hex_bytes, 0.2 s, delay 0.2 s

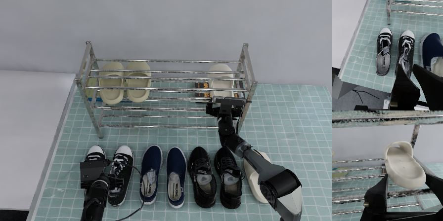R 236 896 726, 11 30 95, 99 0 -12, 89. L -230 963 414, -12 81 58, 99 7 11, 32. Camera 1126, 0 80 61, 100 0 0

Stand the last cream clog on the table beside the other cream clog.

7CD7CF7517F27DC809415800800800800800800AD2
